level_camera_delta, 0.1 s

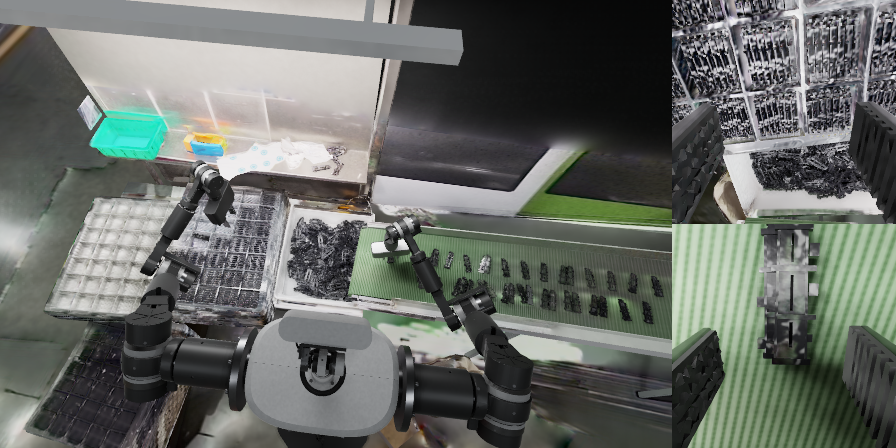R 248 1314 598, 15 97 17, 99 -16 6, 50. L -378 1199 695, 11 99 -5, 20 3 98, 55. Camera 1582, 2 87 49, 100 -2 0

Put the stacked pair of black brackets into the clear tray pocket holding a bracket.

R500500500500500500499 L513494504500501498499
